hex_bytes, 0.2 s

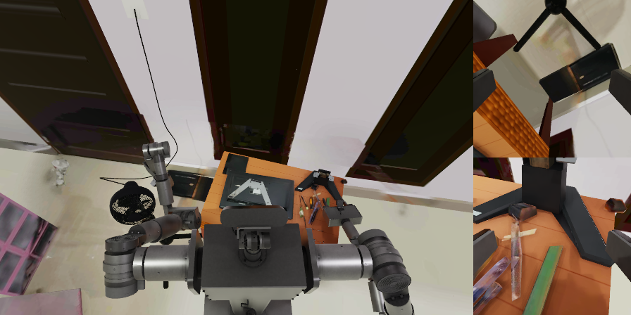R 449 1309 586, -8 46 88, 100 1 8, 80. L -386 1262 655, 1 100 -1, -73 2 68, 80. Camera 1380, -2 84 54, 100 2 0

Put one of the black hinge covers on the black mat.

80F92598092068C735008800800800800800800000
